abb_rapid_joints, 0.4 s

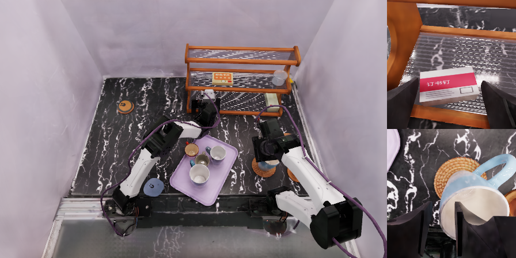R joints 17 56 43 -53 6 9, 188 -262 98, 41 2 -91, 11 -99 3, 27. L joints -44 143 92 35 -47 -10, 525 -28 39, 98 8 -18, 7 -100 -4, 90. Camera -185 0 942, 52 3 -85, 0 -100 -3
T_ROB_R: MoveAbsJ [16.8,56.4,42.8,-52.6,5.5,8.5], vmax, fine, tool0;
T_ROB_R: g_MoveTo 27.1;
T_ROB_L: MoveAbsJ [-44.4,142.8,91.7,34.9,-47.3,-9.9], vmax, fine, tool0;
T_ROB_L: g_MoveTo 89.7;

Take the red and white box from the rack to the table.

T_ROB_R: MoveAbsJ [16.8,57.1,42.8,-53.2,4.5,8.4], vmax, fine, tool0;
T_ROB_R: g_MoveTo 28.0;
T_ROB_L: MoveAbsJ [-44.0,142.7,92.4,35.2,-47.1,-9.9], vmax, fine, tool0;
T_ROB_L: g_MoveTo 89.8;
